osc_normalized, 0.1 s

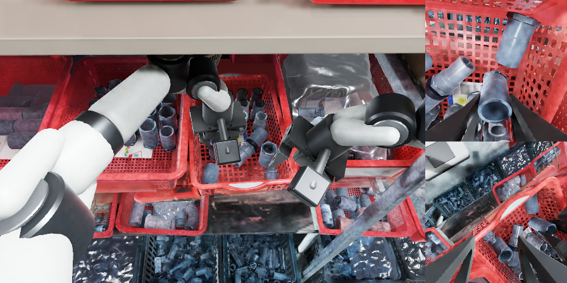R 401 -45 141, 2 41 -91, 47 80 37, 49. L 514 72 71, -1 0 -100, -16 99 0, 33. Camera 139 92 600, 58 -2 -81, -2 -100 1

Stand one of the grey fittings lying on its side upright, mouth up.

[0.000, 0.000, 0.000, 0.000, 0.000, 0.000, -0.11, 0.001, -0.002, -0.012, 0.000, 0.000, 0.000, 1.00]
